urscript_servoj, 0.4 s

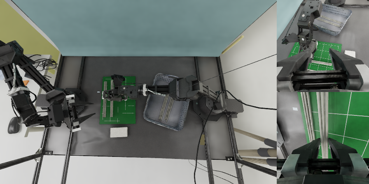R joints 0 51 -33 0 49 85, 30 176 37, 0 43 -90, 4 -90 -43, 18. L joints -60 -38 47 64 78 -86, -74 210 270, 31 -83 -47, -95 -28 -12, 39. Camera -141 -5 809, 27 1 -96, 2 -100 0
servoj([-0.0021, 0.8817, -0.5742, -0.0078, 0.8472, 1.4794]) # right
rq_move(186) # right
servoj([-1.0476, -0.6545, 0.8130, 1.1184, 1.3534, -1.4988]) # left
rq_move(101) # left

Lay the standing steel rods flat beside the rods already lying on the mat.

servoj([-0.0148, 0.8894, -0.5924, 0.0435, 0.8424, 1.4441]) # right
rq_move(210) # right
rq_move(97) # left
